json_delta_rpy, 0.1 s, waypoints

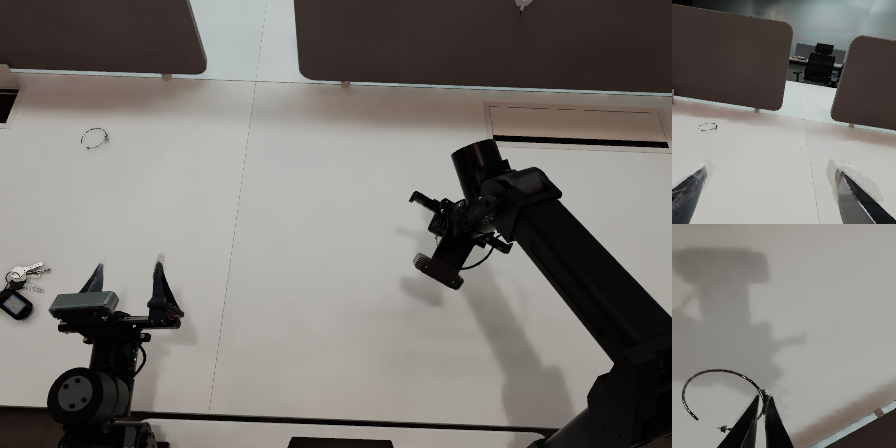R 363 -154 115, 24 20 -95, 38 88 28, 4. L 244 312 199, 100 5 3, 5 -99 14, 86. Camera -2 17 875, 44 0 -90, 3 -100 1

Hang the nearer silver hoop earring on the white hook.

{"right": {"position": {"x": 19.5, "y": -9.8, "z": 9.2}, "rotation": {"roll": 5.8, "pitch": -1.6, "yaw": -14.8}, "grip": 0.00}, "left": {"position": {"x": 0.0, "y": 0.0, "z": 0.1}}}
